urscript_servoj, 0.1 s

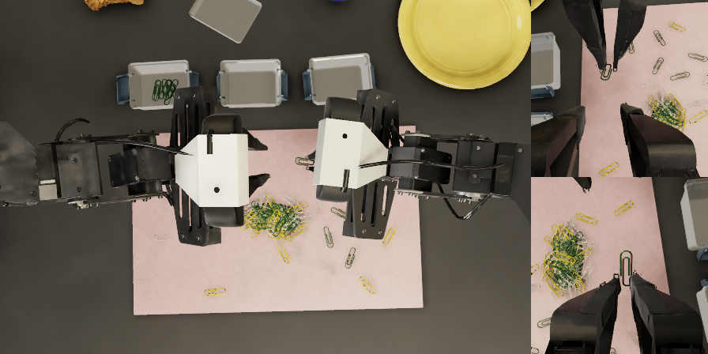R joints -8 -2 36 -2 18 -2, 67 -49 132, 10 63 -77, 99 -11 4, 7. L joints 7 -3 29 1 19 9, 63 14 180, 10 -71 -70, -99 -1 -12, 24. Camera 3 -3 862, 7 2 -100, 0 -100 -2
servoj([-0.1451, -0.0358, 0.6267, -0.0328, 0.3186, -0.0312]) # right
rq_move(225) # right
servoj([0.1195, -0.0583, 0.5072, 0.0117, 0.3352, 0.1632]) # left
rq_move(157) # left

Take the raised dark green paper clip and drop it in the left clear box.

servoj([-0.1391, -0.0645, 0.6381, -0.0442, 0.2669, -0.1042]) # right
rq_move(238) # right
servoj([0.1093, -0.0104, 0.4871, 0.0351, 0.2911, 0.1451]) # left
rq_move(150) # left
